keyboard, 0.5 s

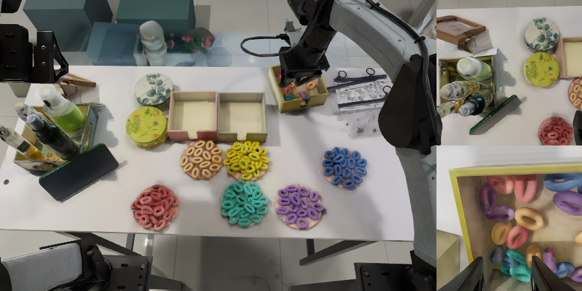R 163 618 468, -18 98 -1, 97 18 19, 37. L -291 354 305, 2 87 49, 100 0 -4, 98. Camera 679, -2 90 43, 100 2 0

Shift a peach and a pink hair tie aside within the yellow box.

R> a1 f18 w1 k1 x1
